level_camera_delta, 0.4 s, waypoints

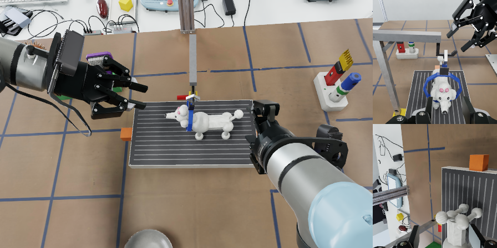R 113 486 215, -14 70 70, -1 70 -71, 64. L -122 437 261, 86 50 -2, -2 -1 -100, 40. Camera 813, -5 91 41, 100 6 0

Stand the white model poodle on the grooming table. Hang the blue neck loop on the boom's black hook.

done
